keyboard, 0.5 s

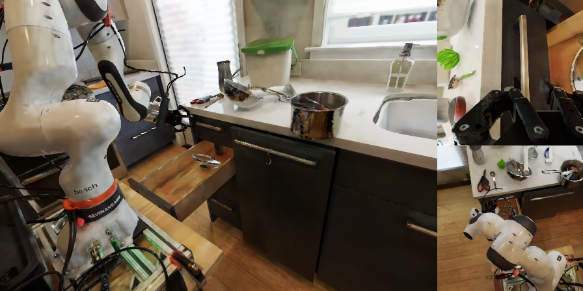R -180 420 970, 87 46 19, -36 84 -41, 31. Camera 366, -7 50 86, 99 13 0

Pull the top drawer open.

> d19 f9 w3 x1
